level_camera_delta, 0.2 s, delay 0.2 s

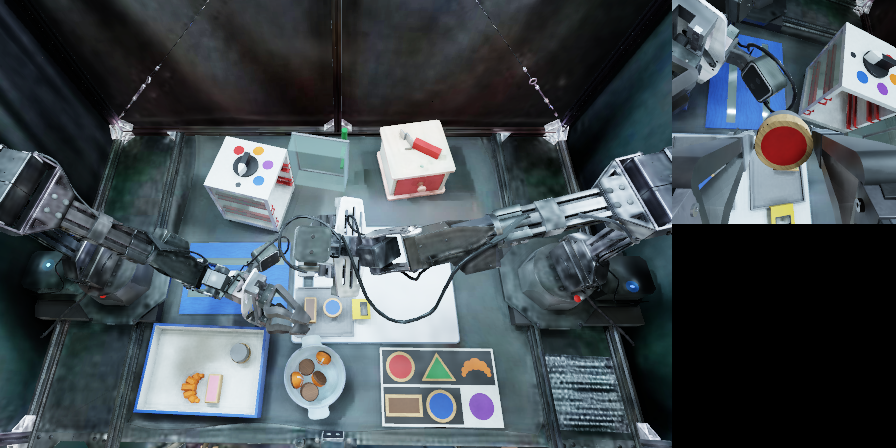R -47 625 253, -65 70 30, 5 -35 93, 37. L -62 687 130, 94 3 -34, -10 98 -19, 37. Camera 878, -1 91 42, 100 1 0

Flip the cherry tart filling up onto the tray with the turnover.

R486535526511487470489 L487531447499508535499
